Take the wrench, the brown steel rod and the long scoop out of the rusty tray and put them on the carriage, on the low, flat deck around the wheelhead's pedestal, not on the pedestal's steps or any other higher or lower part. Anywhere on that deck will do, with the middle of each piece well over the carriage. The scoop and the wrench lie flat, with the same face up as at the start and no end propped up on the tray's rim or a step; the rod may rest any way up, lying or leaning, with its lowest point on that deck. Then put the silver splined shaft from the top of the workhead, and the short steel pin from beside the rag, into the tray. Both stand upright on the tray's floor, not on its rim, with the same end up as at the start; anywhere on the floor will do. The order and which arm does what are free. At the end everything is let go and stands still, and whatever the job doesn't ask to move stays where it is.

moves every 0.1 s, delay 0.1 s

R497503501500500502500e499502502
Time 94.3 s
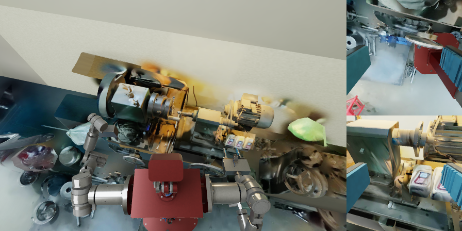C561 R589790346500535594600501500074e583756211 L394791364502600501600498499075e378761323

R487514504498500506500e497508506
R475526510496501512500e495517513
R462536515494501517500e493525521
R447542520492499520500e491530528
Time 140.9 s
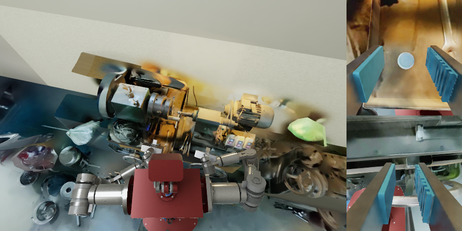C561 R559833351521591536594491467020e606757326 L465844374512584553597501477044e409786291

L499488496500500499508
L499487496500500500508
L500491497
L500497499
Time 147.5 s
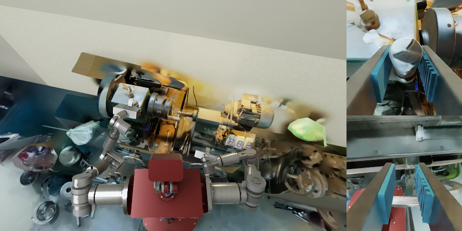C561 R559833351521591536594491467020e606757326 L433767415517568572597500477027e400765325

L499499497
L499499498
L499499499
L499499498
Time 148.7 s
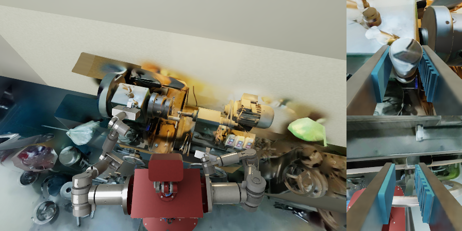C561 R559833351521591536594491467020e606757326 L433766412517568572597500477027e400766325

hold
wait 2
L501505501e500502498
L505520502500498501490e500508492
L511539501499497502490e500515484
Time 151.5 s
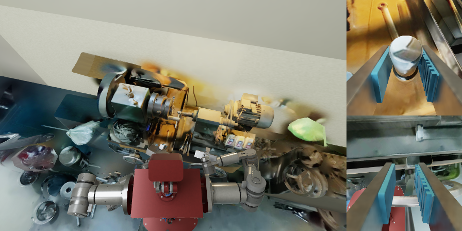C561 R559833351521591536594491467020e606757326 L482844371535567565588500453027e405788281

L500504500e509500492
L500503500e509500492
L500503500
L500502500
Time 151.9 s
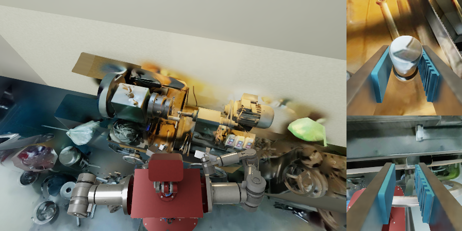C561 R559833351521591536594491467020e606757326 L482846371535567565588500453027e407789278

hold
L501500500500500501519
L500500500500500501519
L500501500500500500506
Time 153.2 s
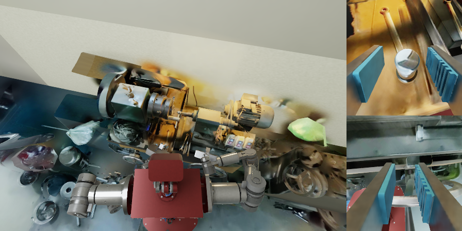C561 R559833351521591536594491467020e606757326 L481841371534567566588501453046e407789277

L497489492
L497489492
L497491493
L497491493
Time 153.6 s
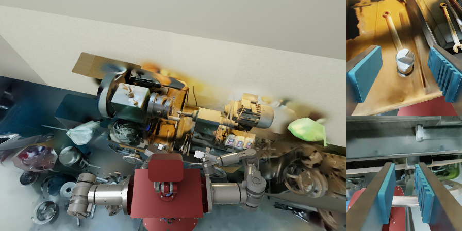C561 R559833351521591536594491467020e606757326 L480835368534567566589501454049e407789274

L497491492e503500486
L497490492e505500484
L498495495
hold
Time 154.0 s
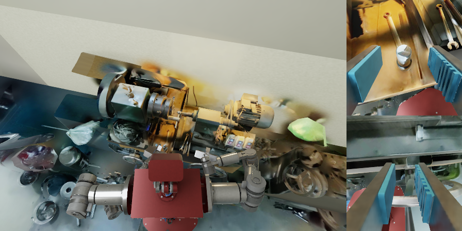C561 R559833351521591536594491467020e606757326 L479832365534567566588500453049e407789270

hold
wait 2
L493496503e492500505
L475485510499499500500e474500518
L457473516498498500500e456497534
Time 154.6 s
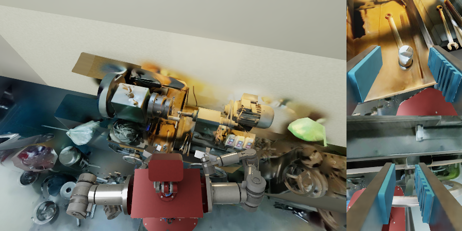C561 R559833351521591536594491467020e606757326 L477830366534568565589500454049e404789273

L449466513496499501500e444490543
L449465505495501503500e443483545
L456470498495502504500e452480537
L472481497497502504500e470484523
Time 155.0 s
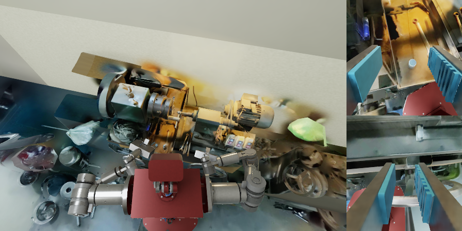C561 R559833351521591536594491467019e606757326 L456816369532572561589499454049e383785288

L489493499e489493509
L498499500
hold
hold
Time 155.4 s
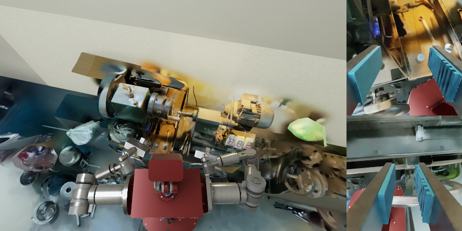C561 R559833351521591536594491467019e606757326 L451813369531574560588501453049e377782293

hold
hold
hold
hold
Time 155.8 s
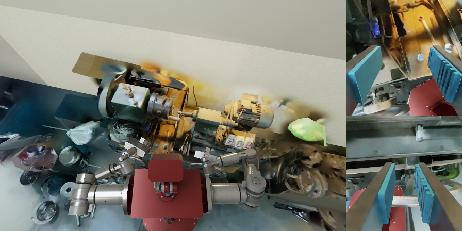C561 R559833351521591536594491467019e606757326 L451813369531574560588501453049e377782293

hold
hold
hold
hold
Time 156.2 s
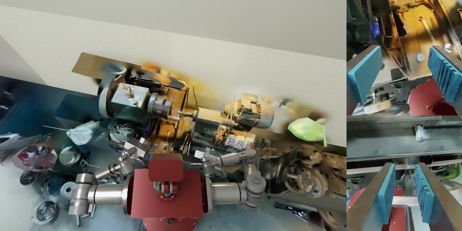C561 R559833351521591536594491467019e606757326 L451813369531574560588501453049e377782293

hold
hold
hold
hold
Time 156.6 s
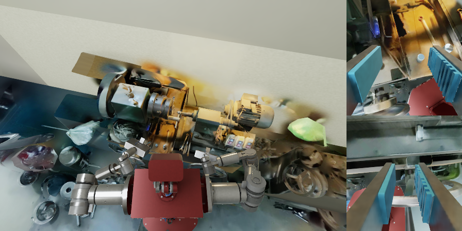C561 R559833351521591536594491467019e606757326 L451813369531574560588501453049e377782293

done
